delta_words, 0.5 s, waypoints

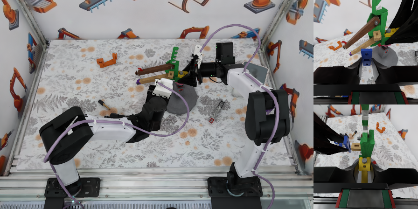R 105 783 582, -94 29 18, 19 0 98, 34. L 14 792 518, 16 15 98, 97 15 -19, 30. Camera 948, 1 87 50, 100 -1 0

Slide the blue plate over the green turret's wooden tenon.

R right 0 close 34 L right 34 up 42 away 4 tipaway 7 cw 1 tipright 10 close 30
